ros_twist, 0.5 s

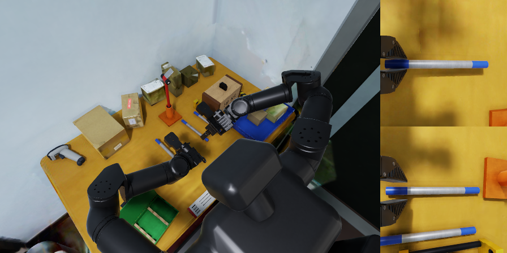R 403 -281 43, 35 2 -94, 6 -100 0, 30. L 385 -74 47, 33 1 -94, 1 -100 0, 16. Camera 21 188 1002, 41 -38 -83, -68 -73 0

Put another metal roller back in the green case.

right_twist: {linear: {x: 0.000, y: -0.001, z: -0.038}, angular: {x: 0.00, y: 0.00, z: 0.00}}
right_gripper: {position: 0.000}
left_twist: {linear: {x: -0.055, y: 0.072, z: 0.015}, angular: {x: -0.14, y: 0.06, z: -0.70}}
left_gripper: {position: 0.000}
